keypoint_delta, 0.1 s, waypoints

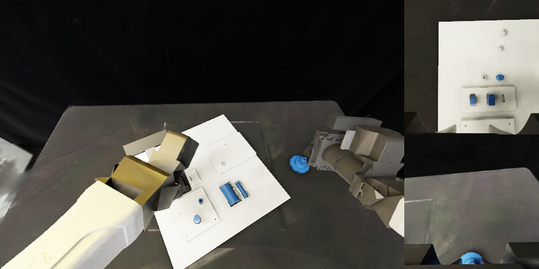R 327 467 243, 9 57 82, 99 0 -11, 26. L -88 464 130, -19 88 43, 90 -2 44, 47. Camera 553, -1 83 56, 100 1 0

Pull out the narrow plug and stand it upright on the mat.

R500495498496498502505499501 L507500503488501497498499496
